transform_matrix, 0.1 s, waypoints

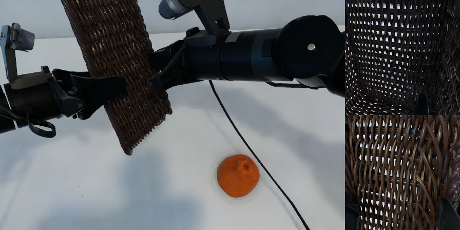R 297 34 278, 45 74 -51, 72 -63 -28, 8. L 255 108 280, 48 -82 -30, -60 -56 57, 61. Camera 3 4 611, 51 3 -86, -1 -100 -4
right matrix: 0.530 0.720 0.448 0.297 0.239 -0.633 0.736 0.034 0.814 -0.283 -0.508 0.278; gripper: 0.008
left matrix: 0.635 -0.603 0.482 0.255 0.095 -0.559 -0.824 0.108 0.766 0.569 -0.298 0.280; gripper: 0.061

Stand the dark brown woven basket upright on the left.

right matrix: 0.530 0.726 0.438 0.296 0.246 -0.626 0.740 0.034 0.811 -0.284 -0.511 0.279; gripper: 0.000
left matrix: 0.620 -0.611 0.492 0.259 0.098 -0.562 -0.821 0.108 0.779 0.558 -0.288 0.285; gripper: 0.017
